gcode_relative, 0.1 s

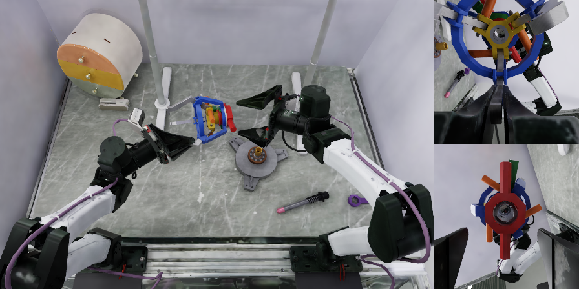R 319 -58 261, 47 83 -29, -39 -10 -92, 89. L 254 88 243, 58 -81 6, -13 -2 99, 9. Camera -175 42 954, 51 -4 -86, -1 -100 4

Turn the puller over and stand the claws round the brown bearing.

T1 G91 G1 X0.4 Y0.2 Z0.0 A0.0 B0.0 C0.0 S89.9
T2 G91 G1 X0.0 Y0.0 Z0.0 A0.0 B0.0 C0.0 S0.0
